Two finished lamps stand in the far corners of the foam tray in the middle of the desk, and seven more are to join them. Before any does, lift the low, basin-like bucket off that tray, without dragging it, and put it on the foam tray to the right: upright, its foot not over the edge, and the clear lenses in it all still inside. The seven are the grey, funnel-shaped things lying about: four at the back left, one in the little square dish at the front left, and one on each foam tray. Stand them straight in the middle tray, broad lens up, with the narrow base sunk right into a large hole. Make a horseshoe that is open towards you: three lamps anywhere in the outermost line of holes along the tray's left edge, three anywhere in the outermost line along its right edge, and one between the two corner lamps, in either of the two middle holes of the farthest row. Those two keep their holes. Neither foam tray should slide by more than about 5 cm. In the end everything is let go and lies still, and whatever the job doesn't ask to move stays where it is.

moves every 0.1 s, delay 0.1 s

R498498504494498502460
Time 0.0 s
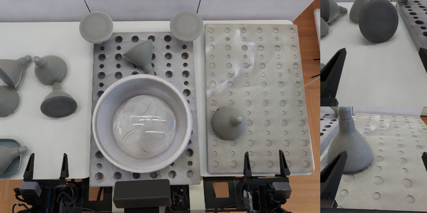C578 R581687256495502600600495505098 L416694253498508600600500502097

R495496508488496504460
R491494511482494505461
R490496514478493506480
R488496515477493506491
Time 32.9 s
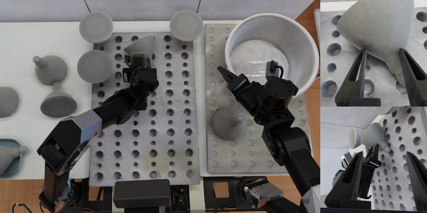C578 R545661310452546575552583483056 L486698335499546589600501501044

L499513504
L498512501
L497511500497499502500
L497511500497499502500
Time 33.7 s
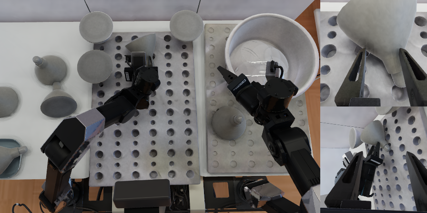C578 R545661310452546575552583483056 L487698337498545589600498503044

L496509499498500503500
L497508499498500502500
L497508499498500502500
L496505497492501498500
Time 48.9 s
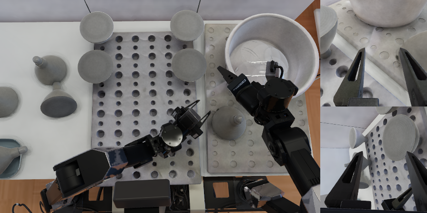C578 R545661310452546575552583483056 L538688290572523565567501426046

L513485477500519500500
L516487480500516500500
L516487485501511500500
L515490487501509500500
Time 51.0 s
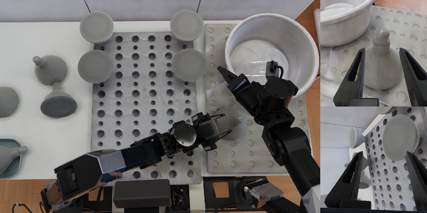C578 R545661310452546575552583483056 L552678277590525536537502407046

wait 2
L510503503
L518506506499500500500
L521509507
L516509505
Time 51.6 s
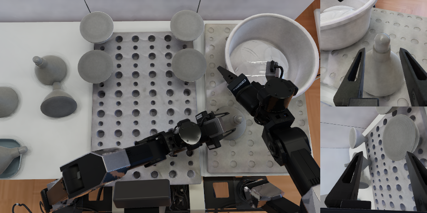C578 R545661310452546575552583483056 L556679279590525536537502407046

L512505504
L510503503
L509502503
L508503503
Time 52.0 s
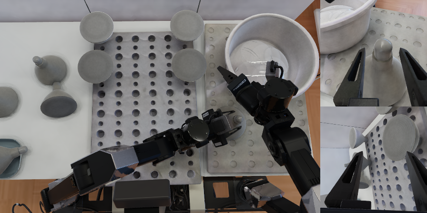C578 R545661310452546575552583483056 L561681280590526536537502407046

L508504502
L506503502
L505502502
L506502502
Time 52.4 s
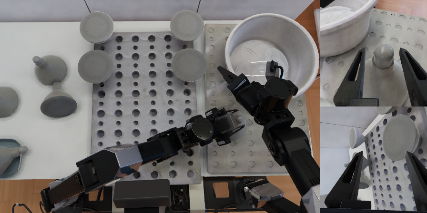C578 R545661310452546575552583483056 L563682281590526536537502407046

L504502501499500500460
L502503500499500500460
L500501500499500500467
L500501500499500500478
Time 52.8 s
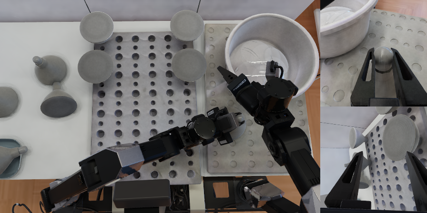C578 R545661310452546575552583483056 L564682282590526536537502407023

L500501500499500500478
L500501500500500500478
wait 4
L499486501499500499490
L497472502
L487469510497501497490
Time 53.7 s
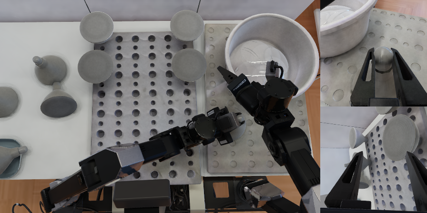C578 R545661310452546575552583483056 L564682281589528536537501407023

L478466518495500492490
L470470526494498491490
L467477528494497492490
L468480524494497492490
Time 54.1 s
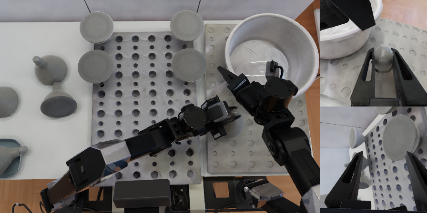C578 R545661310452546575552583483056 L557673285592524532535490407023

L468477522494497491490
L468475521494496491490
L467473521494496491490
L468473520495496491490
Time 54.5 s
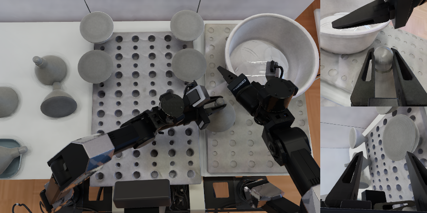C578 R545661310452546575552583483056 L546668292593518532536477409023

L467474520495495491490
L467474519494495491490
L467474518494495491490
L468473519495494491490
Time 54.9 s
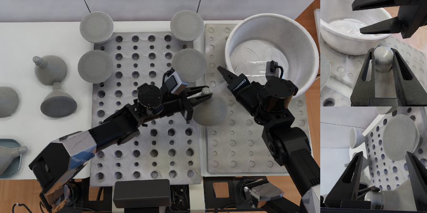C578 R545661310452546575552583483056 L535660297593512535537465414023

L468473519495494490490
R506496491500504504493 L468473518495494490490
R512493483501509508493 L467474519495494490490
R515486475503512511500 L468473519495494489490
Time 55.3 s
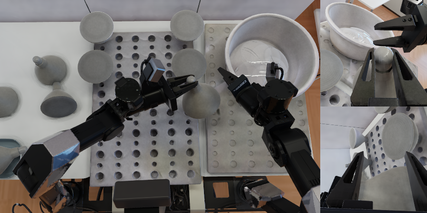C578 R546662308453546575549585480052 L524653303591504540537453420023

R514480470505513512500 L468473520494493488490
R509476468506513512500 L471474522493492487490
R503475468507511513500 L474474524493491486490
R494476471508509514500 L485478525494489484490
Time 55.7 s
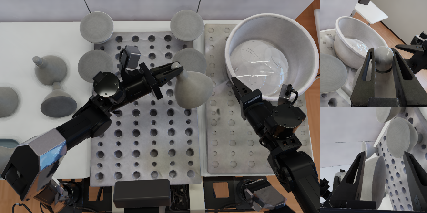C578 R552657300463537585530591473050 L513645310588495548535438429023

R490478473508509514500 L494481526494488484490
R481480479507507515500 L509488521494490484490
R474482483506505515500 L519494518493490484490
R469486491505504515500 L531497505494493485490
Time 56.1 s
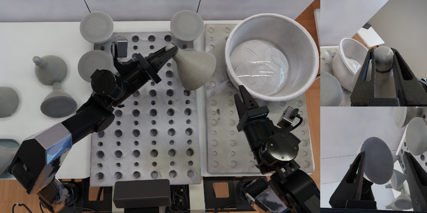C578 R551649293475523594506597478050 L511639320576482563530425442023

R466491496504504515500 L536498497495495486490
R466494504504505513500 L534496488497497488490
R467496508503506512500 L529492484498498489490
R476501507501503507500 L517491488499500492490
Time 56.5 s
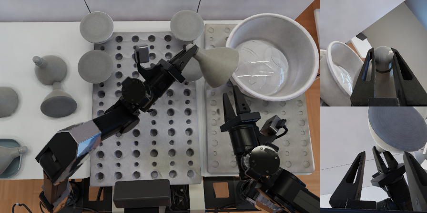C578 R543643292483511598481597486050 L524642320567476570522416450023

R478501509501503505500 L506491494501500495490
R483498512502506507500 L498491499502499497490
R483496513502506508500 L496491501
R486501510500503504500 L496492501
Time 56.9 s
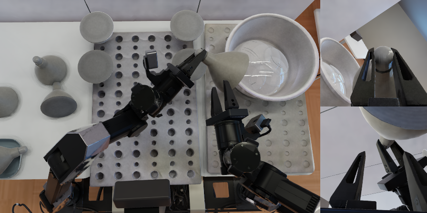C578 R537642295489507599470595490050 L529642318567474570518415450023

R490501509500502502500 L496492501
R493500509501502502500 L497493500
R495499510501502503500 L497494500
R496500509501502502500 L498496500
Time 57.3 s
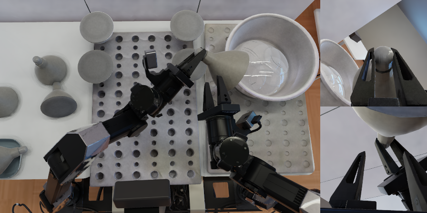C578 R533641298491505599465593492050 L528641318566473570518415450023

R497499509501503502500 L499498500
R497499509501503502500
R497499509500503502500
R498500506
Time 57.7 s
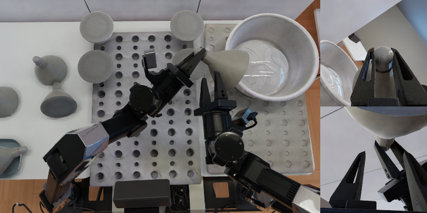C578 R532641300493504600462592494050 L528640318566472570517415449023

R500500504
R501501502
hold
hold
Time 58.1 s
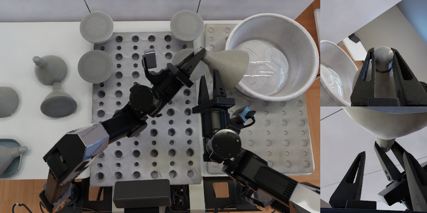C578 R532641301495504600462592494050 L528640318566472570517415449023

hold
R502502512
R502504521
R504505524
R504506521499502500500
R503504517
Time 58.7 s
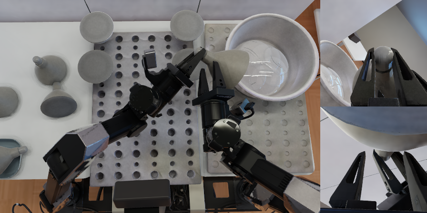C578 R532642308494504600461592494050 L528640318566472570517415449023

R501503514
R501502512
R500502510
R500501510
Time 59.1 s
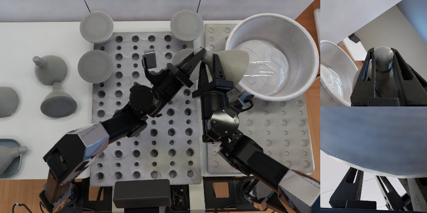C578 R532643312495505600461592494050 L528640318566472570517415449023

R500500507
R500500507
R500500507
R500501505500500500460
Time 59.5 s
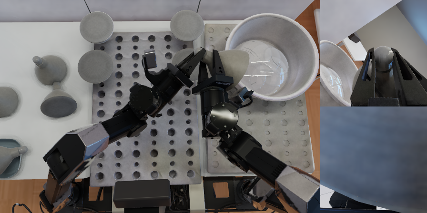C578 R532643315496505600461592494050 L528640318566472570517415449023

R500501503500500500460
R500499501500500500463
R502499500500501500470
R502499500501501500470
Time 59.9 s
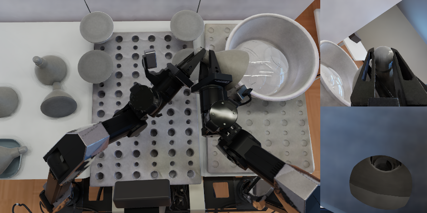C578 R531643316494505600461592493031 L528640318566472570518416449023

R502499500501501500470
R502499500
R502499500
R502499500
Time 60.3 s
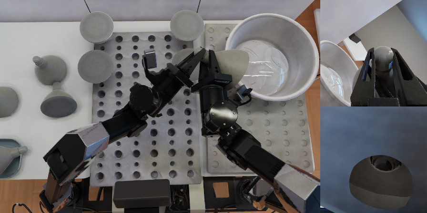C578 R531643316494505600461592493031 L528640318566472570518416449023

R502499501
R502499501
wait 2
L500499500499500500535
L500499500499500500535
L500500500500500501528
R494501498 L502506501500500502508
R495501498 L503507501
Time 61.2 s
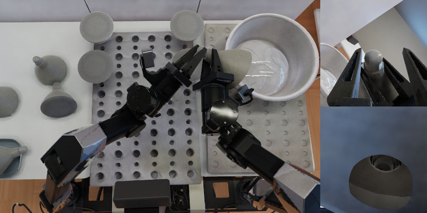C578 R533643317497505600461592495031 L526637317565470570516416449055

R496501499 L503507501
R497501499 L502504500
R498500499 L492505492
L483507484
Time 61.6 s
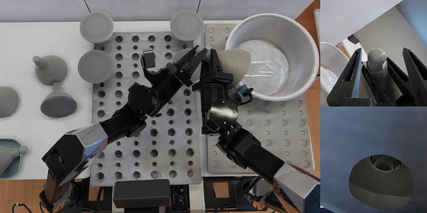C578 R532643316496505600461592494031 L527639317566471570517415449055

L476511479499501502500
L471509477500501503500
R499508496498500494490 L468511481499502510490
R498515493496499488490 L467513486498503516490
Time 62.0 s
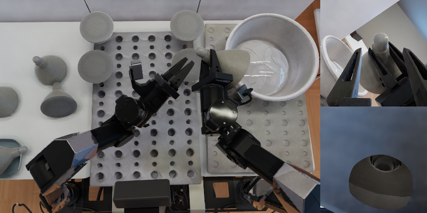C578 R532644316496505600463593494031 L519643310568475569520416450054

R498521490494499484490 L464511493498503519494
R498521489494499483490 L463509497498503519500
R497521488495498483490 L464510499498503519500
R497522487495498482490 L465510499498503520500
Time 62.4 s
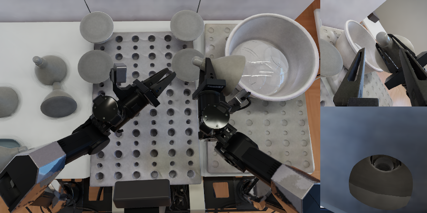C578 R531652313496513599485598487031 L507649306576496565539422451046

R498523487495498482490 L466511500498503520500
R497523488495498482490 L466508500499503519500
R497523488494498482490 L465507501499503518500
R497524488494498482490 L465508501499503518500
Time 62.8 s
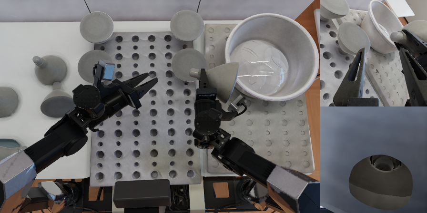C578 R530660308498520598511598481031 L495655304577522560557435451046

R497524488495498482490 L465508501498503519500
R497525488495498481490 L465509500498503519500
R496526488494498481490 L465508501499503518500
R496526489494497481490 L465509501498503518500
